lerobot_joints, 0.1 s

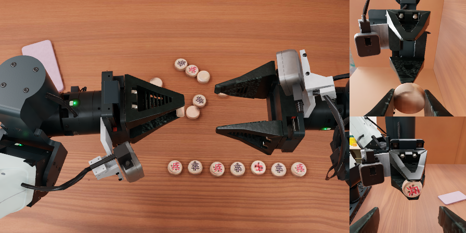R joints 10 76 27 49 -81 -1, 232 -42 247, 0 100 0, 100 0 2, 57. L joints -15 76 24 53 72 89, 235 25 243, 8 -100 0, 1 0 -100, 23. Camera -7 20 707, 44 1 -90, 1 -100 0
{"right_j1.pos": 9.8, "right_j2.pos": 75.8, "right_j3.pos": 26.7, "right_j4.pos": 49.0, "right_j5.pos": -81.2, "right_j6.pos": -1.3, "right_grip.pos": 63, "left_j1.pos": -14.8, "left_j2.pos": 76.3, "left_j3.pos": 24.3, "left_j4.pos": 53.1, "left_j5.pos": 71.7, "left_j6.pos": 89.1, "left_grip.pos": 25}

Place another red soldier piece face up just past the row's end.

{"right_j1.pos": 9.8, "right_j2.pos": 75.6, "right_j3.pos": 26.4, "right_j4.pos": 51.8, "right_j5.pos": -81.7, "right_j6.pos": -0.3, "right_grip.pos": 64, "left_j1.pos": -15.3, "left_j2.pos": 75.4, "left_j3.pos": 24.8, "left_j4.pos": 52.5, "left_j5.pos": 74.6, "left_j6.pos": 90.6, "left_grip.pos": 0}
